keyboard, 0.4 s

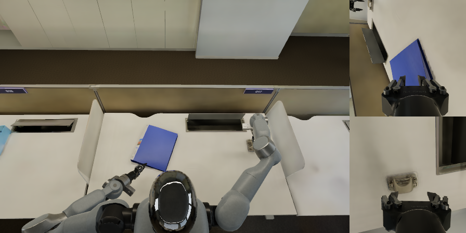R 630 1318 721, 28 95 12, 12 -16 98, 77. L -162 1289 488, 48 56 67, -43 82 -38, 34. Camera 1502, 2 82 57, 100 -3 0

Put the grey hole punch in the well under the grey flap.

R> d17 f3 s12 k2 e1 z5
